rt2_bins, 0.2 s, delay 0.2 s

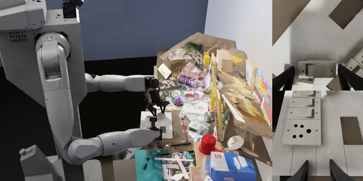R 494 -157 17, 18 71 -69, 97 -24 1, 31. L 571 5 37, 16 -31 -94, -89 -46 0, 66. Base. Camera 136 -1534 1307, 15 81 -56, 98 -18 0

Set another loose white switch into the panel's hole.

0 128 128 128 128 128 128 168 128 128 128 128 128 128 67 128 128 128
